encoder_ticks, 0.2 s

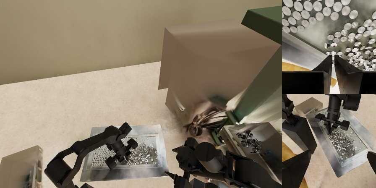R joints 0 45 65 -62 1 1, 104 -115 277, 36 66 -66, 88 -48 -1, 86. L joints 10 103 62 -53 21 -76, 191 86 22, -28 -25 -93, 64 -77 1, 2. Camera -51 1 847, 67 -2 -74, -4 -100 -2
2051,2558,2790,1345,2054,2061,86,2164,3226,2757,1440,2292,1183,2

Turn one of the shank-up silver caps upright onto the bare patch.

2051,2558,2790,1345,2054,2061,86,2126,3228,2786,1414,2228,1234,1
